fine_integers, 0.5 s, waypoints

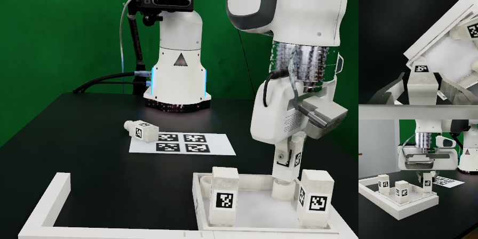R 541 117 85, 1 0 -100, 72 -70 0, 30. Camera 1087 -109 289, -95 10 -28, 9 99 5
54147,11654,8485,-28906,-12257,-107,2991

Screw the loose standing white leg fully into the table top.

54188,11813,8289,-31375,1117,22,2690
